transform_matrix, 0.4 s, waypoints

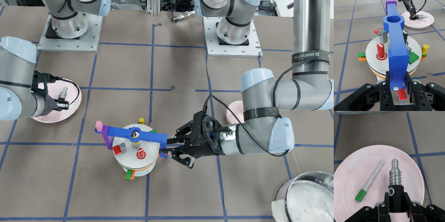R 427 -324 59, -52 3 -85, 7 100 0, 28. L 617 52 151, -13 -79 -60, -99 17 -1, 27. Camera 876 14 801, -50 5 -86, 1 100 5
right matrix: -0.851 0.069 -0.520 0.427 0.060 0.998 0.034 -0.324 0.521 -0.002 -0.854 0.059; gripper: 0.028
left matrix: -0.110 -0.985 -0.132 0.617 -0.589 0.172 -0.790 0.052 0.801 -0.009 -0.599 0.151; gripper: 0.027

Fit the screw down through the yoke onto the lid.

right matrix: -0.923 -0.139 -0.360 0.455 -0.229 0.948 0.222 -0.259 0.310 0.287 -0.906 0.103; gripper: 0.000
left matrix: -0.109 -0.985 -0.131 0.617 -0.589 0.170 -0.790 0.052 0.801 -0.009 -0.599 0.151; gripper: 0.000
